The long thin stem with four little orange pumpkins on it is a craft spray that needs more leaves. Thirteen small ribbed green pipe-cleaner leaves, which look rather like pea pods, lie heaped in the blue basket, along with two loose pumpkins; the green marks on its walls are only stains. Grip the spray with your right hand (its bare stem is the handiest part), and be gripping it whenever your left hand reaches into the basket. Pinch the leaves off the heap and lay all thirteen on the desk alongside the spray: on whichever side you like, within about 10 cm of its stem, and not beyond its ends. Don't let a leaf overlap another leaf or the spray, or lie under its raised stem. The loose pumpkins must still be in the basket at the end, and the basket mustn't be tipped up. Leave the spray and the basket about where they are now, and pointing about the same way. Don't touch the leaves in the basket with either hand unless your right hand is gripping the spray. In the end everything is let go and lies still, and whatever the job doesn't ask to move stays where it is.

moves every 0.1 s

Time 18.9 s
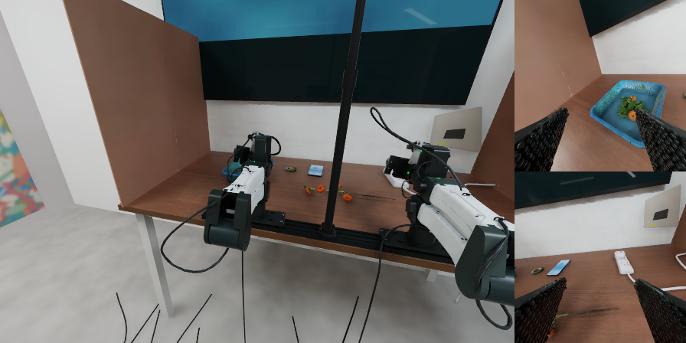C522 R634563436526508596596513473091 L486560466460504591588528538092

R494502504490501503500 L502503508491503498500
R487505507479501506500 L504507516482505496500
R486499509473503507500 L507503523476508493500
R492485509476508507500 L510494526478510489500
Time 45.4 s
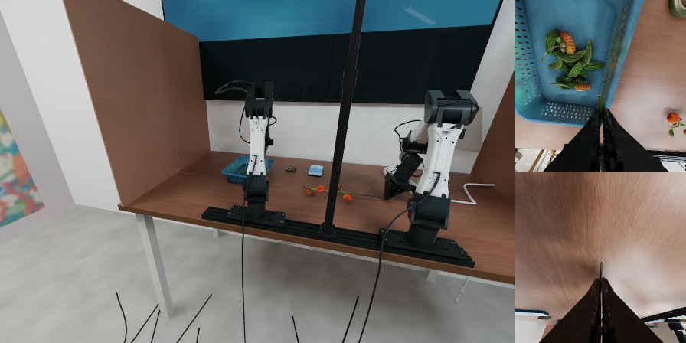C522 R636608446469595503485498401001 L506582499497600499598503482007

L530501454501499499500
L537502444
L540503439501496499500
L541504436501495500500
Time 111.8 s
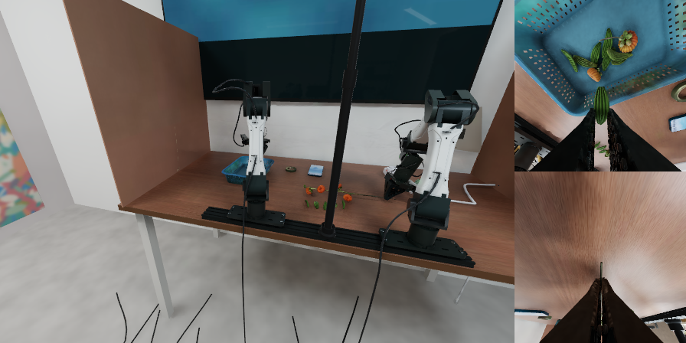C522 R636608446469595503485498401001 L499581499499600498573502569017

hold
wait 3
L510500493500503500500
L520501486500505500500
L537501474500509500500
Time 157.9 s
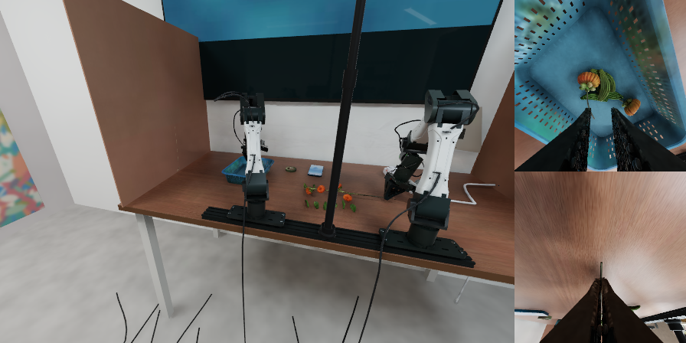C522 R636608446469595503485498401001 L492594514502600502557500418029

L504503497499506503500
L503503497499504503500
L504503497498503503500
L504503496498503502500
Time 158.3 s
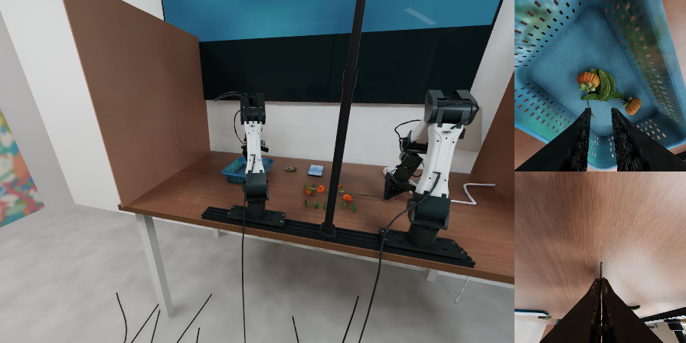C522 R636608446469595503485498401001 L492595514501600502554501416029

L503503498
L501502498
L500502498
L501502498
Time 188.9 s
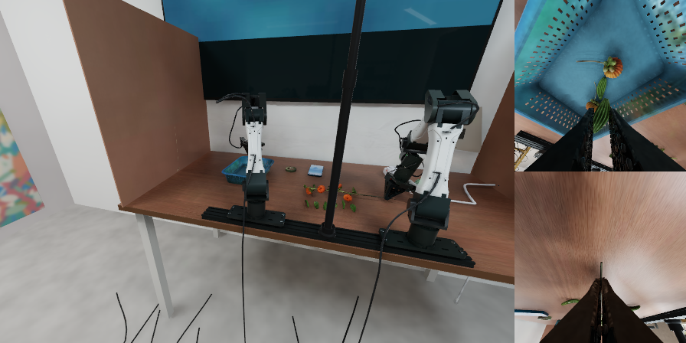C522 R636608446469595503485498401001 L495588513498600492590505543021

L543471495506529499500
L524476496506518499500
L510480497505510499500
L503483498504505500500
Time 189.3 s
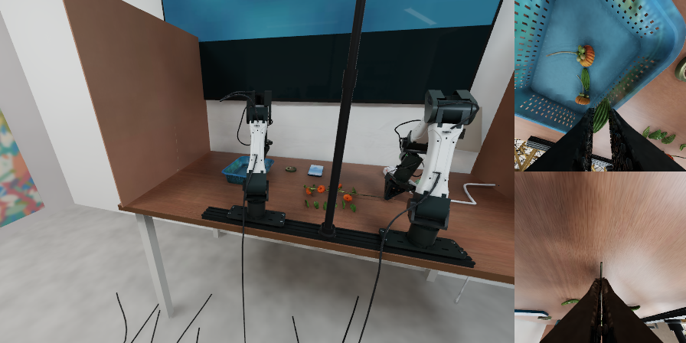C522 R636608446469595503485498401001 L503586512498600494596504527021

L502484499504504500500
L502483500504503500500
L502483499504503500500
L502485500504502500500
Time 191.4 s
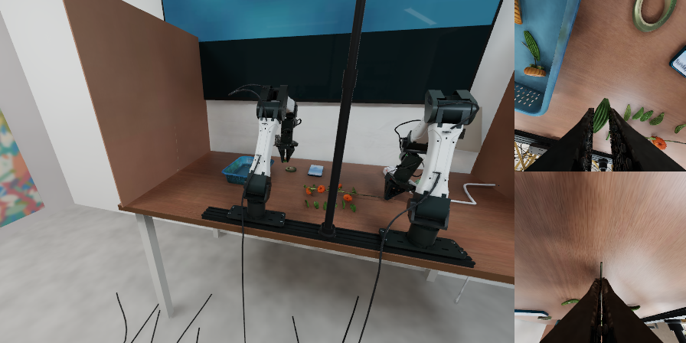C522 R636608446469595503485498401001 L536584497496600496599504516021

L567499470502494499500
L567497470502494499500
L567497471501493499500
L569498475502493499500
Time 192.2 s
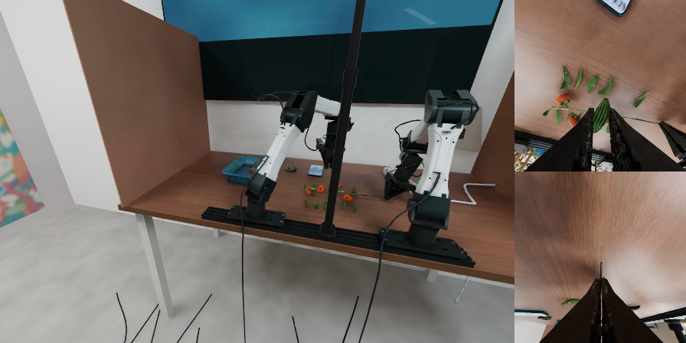C522 R636608446469595503485498401001 L583584475498600499599502513021

L543535486499494501500
L530545491499494501500
L516548498499495501500
L504550498498496502500
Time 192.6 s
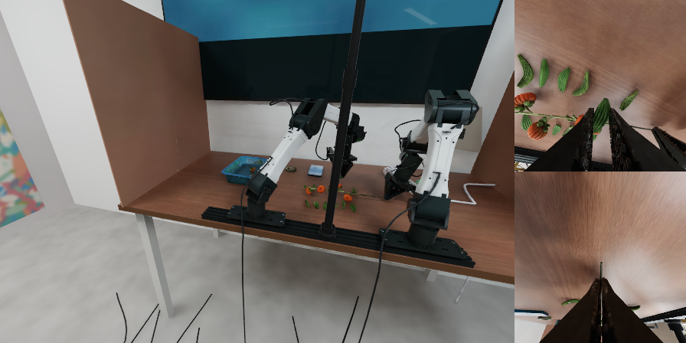C522 R636608446469595503485498401001 L593594472500600500599500516021

L497547498497497504500
L495542497497497504500
L496533498498497504500
L496527498498498503500
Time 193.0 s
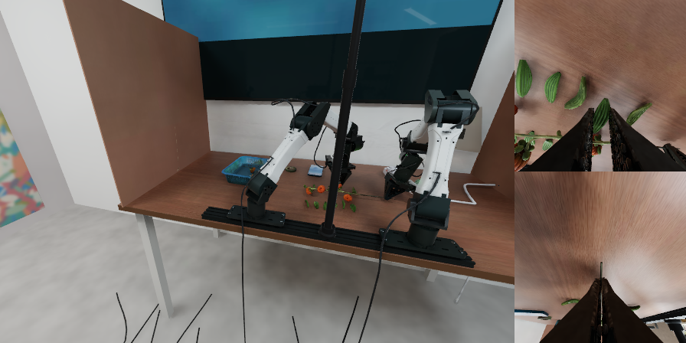C522 R636608446469595503485498401001 L593603472500600500599500517021

L497522499498498503500
L497519499498498503500
L497517499498498503500
L497516499498498503500
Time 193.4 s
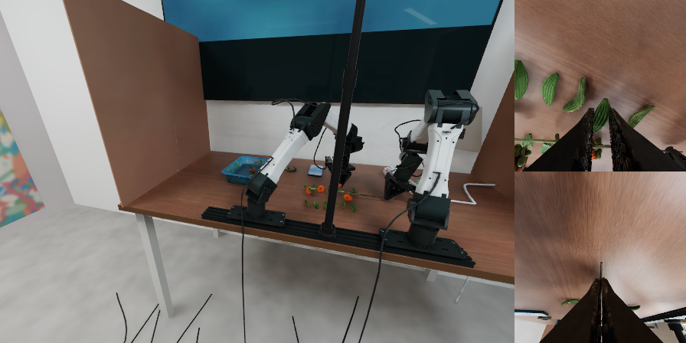C522 R636608446469595503485498401001 L593604472500600500599500517021

L497517499498498503514
L497517499498498503512
L497514499498498503506
L498508500
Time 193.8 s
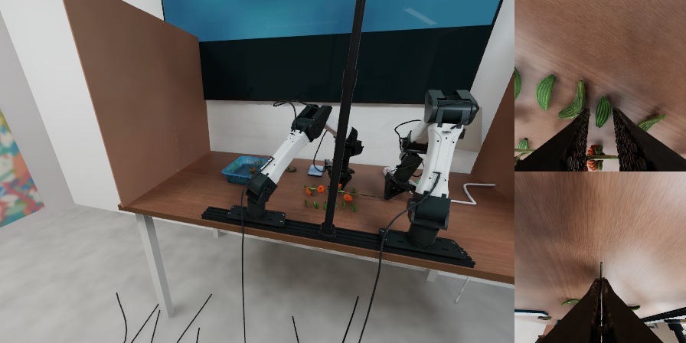C522 R636608446469595503485498401001 L592608471497600498598504518033

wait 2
L501498501
L501498501
L502498502
L502498502
L502498502
L502498502
L502498502
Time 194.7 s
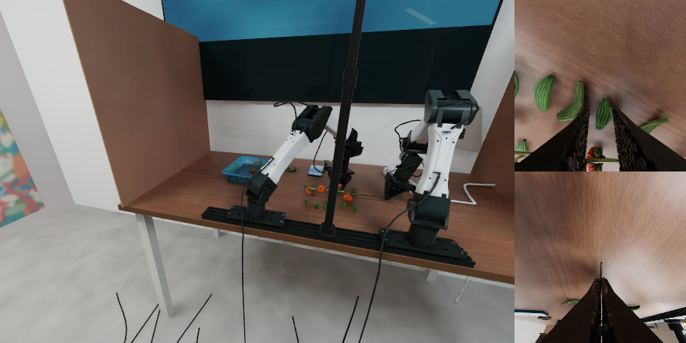C522 R636608446469595503485498401001 L592609471497600497598504519033

L502498502
L501499501
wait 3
L500495500
L500489500
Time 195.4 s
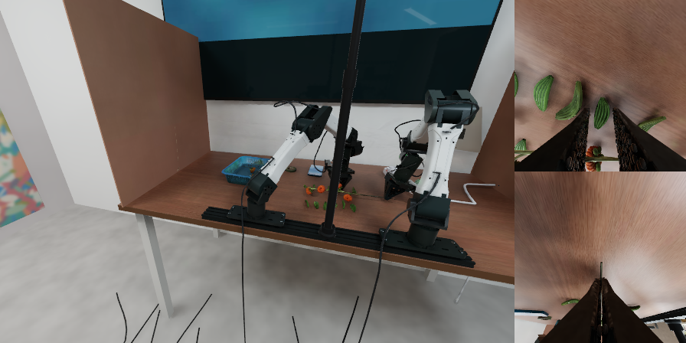C522 R636608446469595503485498401001 L593608472497600498598503519033

L500475500
L500464500
L494448505
L487436510502500497500
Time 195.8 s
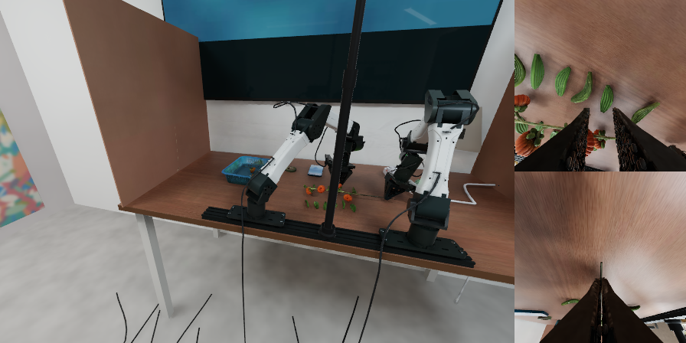C522 R636608446469595503485498401001 L590600470492600495598509518033

L468441519503500495500
L451447532505499493500
L433462536504499495500
L425479533502501498500
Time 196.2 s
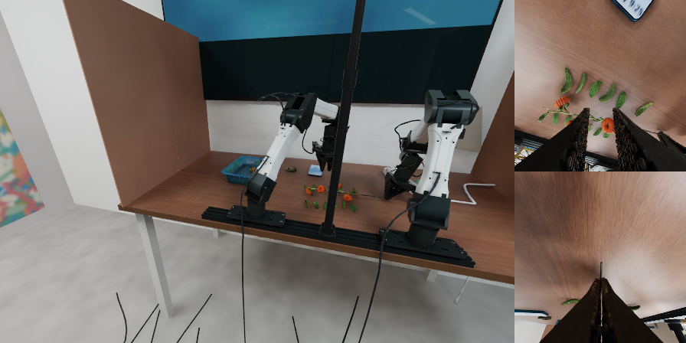C522 R636608446469595503485498401001 L575587480497600497597504523033

L424490529501503499500
L425492527501504500500
L426489528502504499500
L426488528503505499500
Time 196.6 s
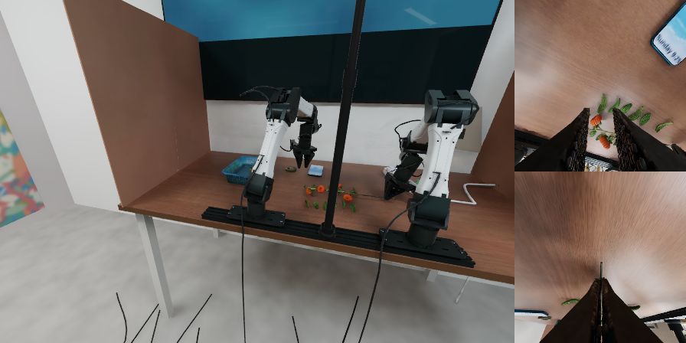C522 R636608446469595503485498401001 L550587491497600495596504526033

L426489528503505499500
L425490527502505499500
L426490527502505500500
L426490527503506500500
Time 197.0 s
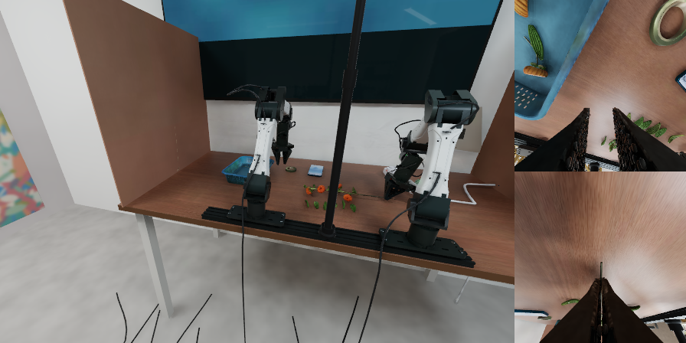C522 R636608446469595503485498401001 L525587501498600495596503528033

L429491529503506500500
L430492530503506500500
L437506527501506501500
L444517522500505501500
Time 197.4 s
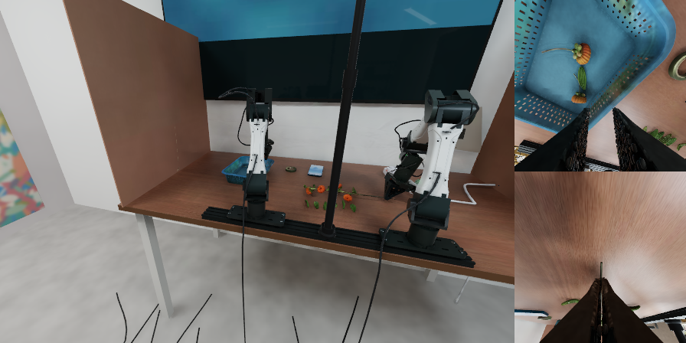C522 R636608446469595503485498401001 L503586511500600498596501528033

L461529514499505501500
L473534510500505501500
L485532505500504501500
L490533495497503501500
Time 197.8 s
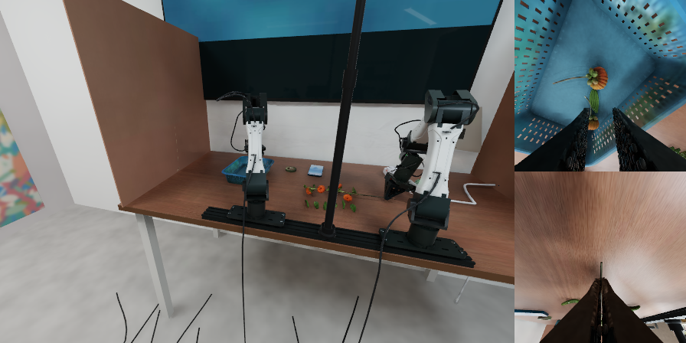C522 R636608446469595503485498401001 L495596517500600501597500526033

L493529491496502501500
L494523490496502501500
L494515491497501501500
L494509492
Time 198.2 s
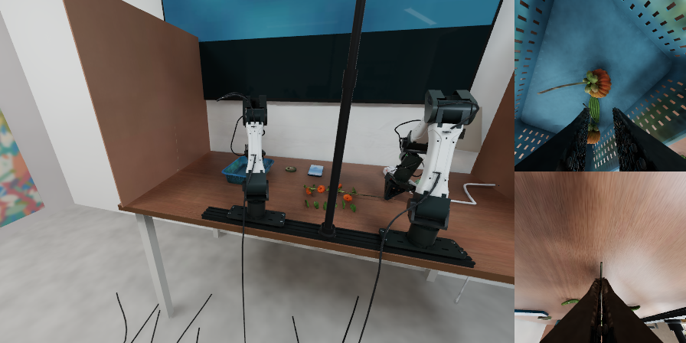C522 R636608446469595503485498401001 L495601516500600499597500524033

L494507492
L494506493
L494507493
L494506493
L494505494
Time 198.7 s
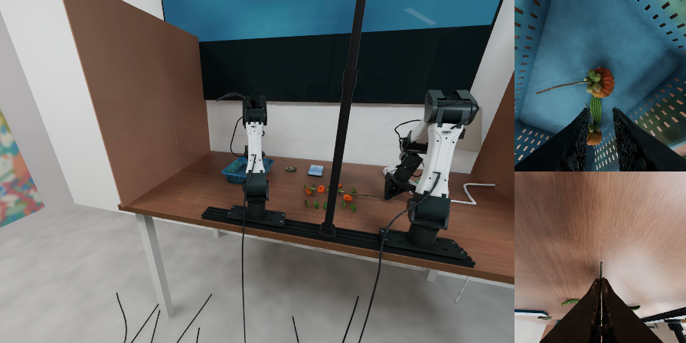C522 R636608446469595503485498401001 L494602515500600498597501524033

L496503496
L498501498
hold
hold
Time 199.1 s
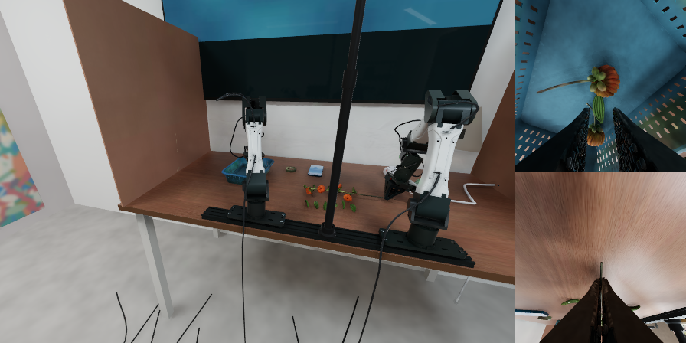C522 R636608446469595503485498401001 L494603514499600497597501524033

hold
hold
L499503499
L498507498501499500500
L498511497
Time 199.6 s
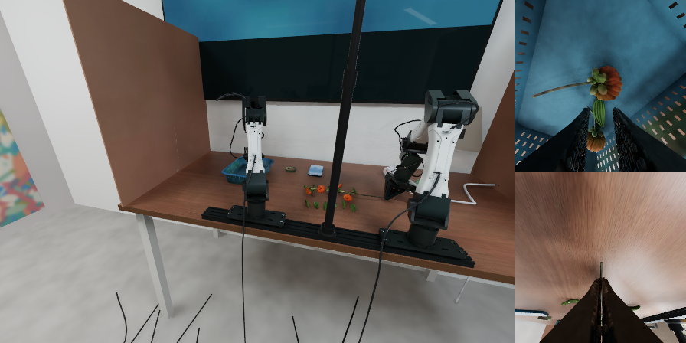C522 R636608446469595503485498401001 L493605514499600498597502524033

L499512498
L499509499
L500508499
L499506499
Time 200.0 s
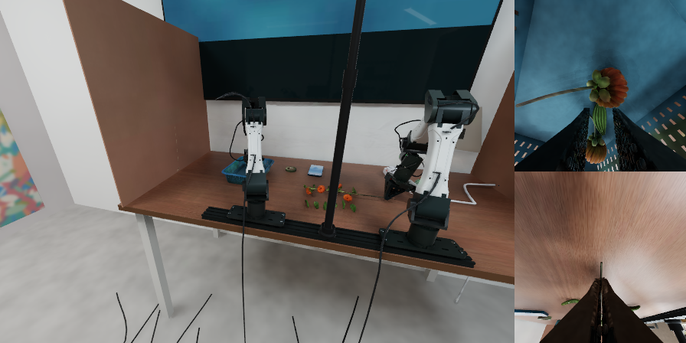C522 R636608446469595503485498401001 L493608514499600499597501524033

L499504499
L500504499
L500504499
L499504499
L500504499
L500503499499499500495
L500503499499499500495
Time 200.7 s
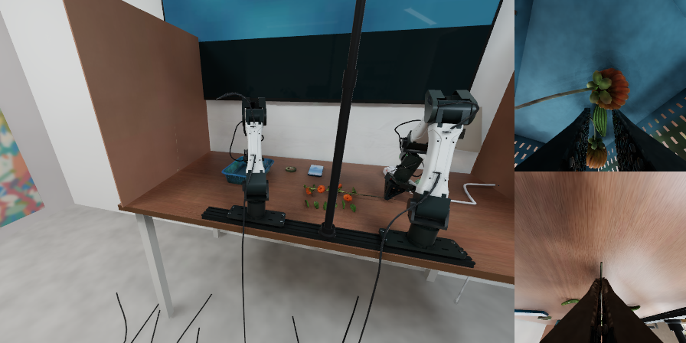C522 R636608446469595503485498401001 L493608514499600498597502525030

L500503499499499500494
L500501500500499500494
L501501500500499500494
L502501500500500499494
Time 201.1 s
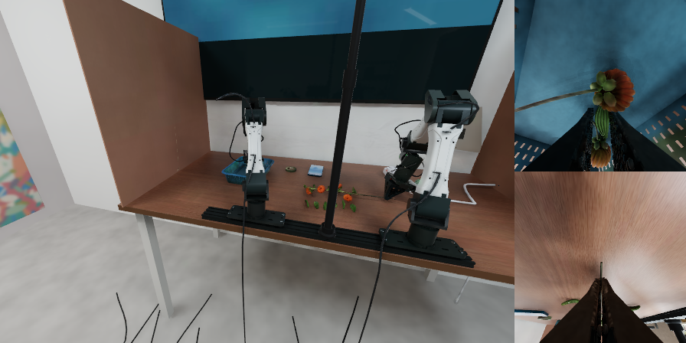C522 R636608446469595503485498401001 L492609514497600498597503525022

L502497501500500499494
L503492502500500499494
L503483503500500499494
L503474505501500499494
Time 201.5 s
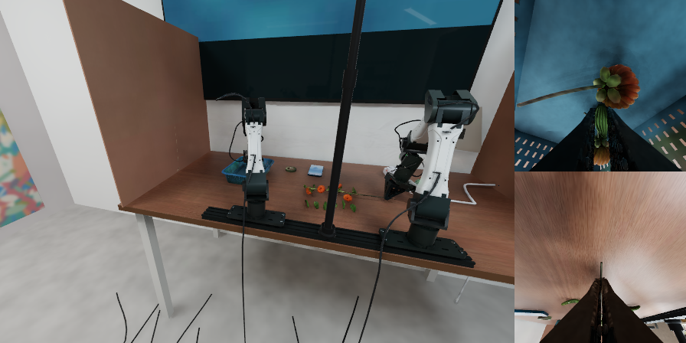C522 R636608446469595503485498401001 L492608512497600495597504525017

L503460508503504499495
L503449511505508499507
L506437507506515499500
L509427504508521498500
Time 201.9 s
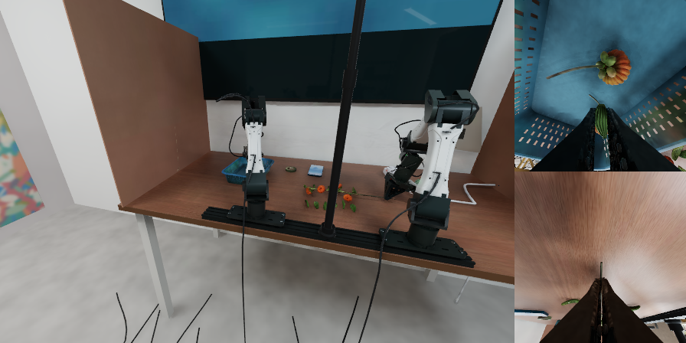C522 R636608446469595503485498401001 L492600509497599488598505519017

L519431487510526498500
L527437475512529498500
L531452467510527498500
L529468470507524498500
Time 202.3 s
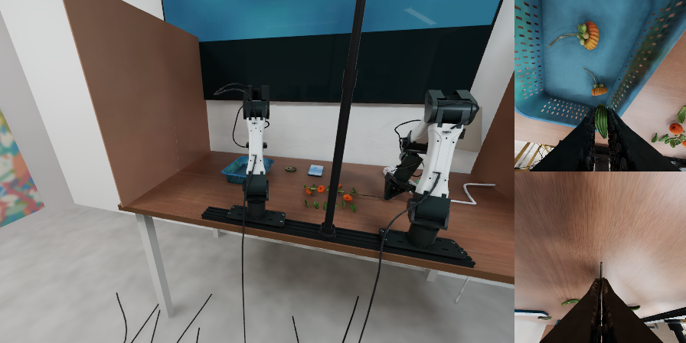C522 R636608446469595503485498401001 L498586500496600494600503495017

L518480483505515498500
L511483493505510498500
L508482500506506498500
L508481501506505498500
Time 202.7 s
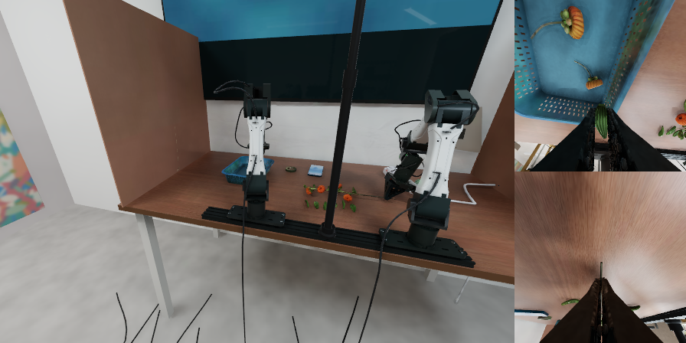C522 R636608446469595503485498401001 L500586497496600493599503488017

L508480502506504498500
L508480502506503498500
L507483502506503498500
L505489501504502499500
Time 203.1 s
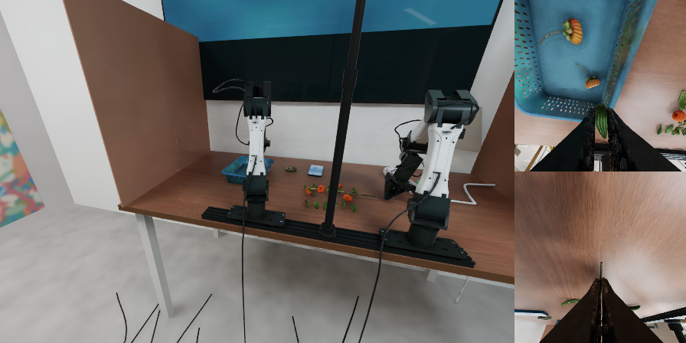C522 R636608446469595503485498401001 L501582497497600498599502485017

L503495500
hold
hold
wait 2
L512502497
